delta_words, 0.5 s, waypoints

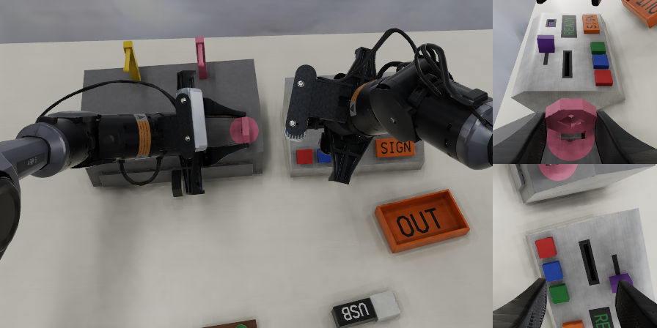R 113 581 446, -18 84 52, 22 -48 85, 49. L -14 621 461, 86 38 34, 7 57 -82, 36. Camera 729, 0 84 55, 100 0 0

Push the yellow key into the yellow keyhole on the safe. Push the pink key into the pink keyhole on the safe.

R right 0 tipaway 0 close 15 L left 1 down 3 away 2 tipleft 1 open 14
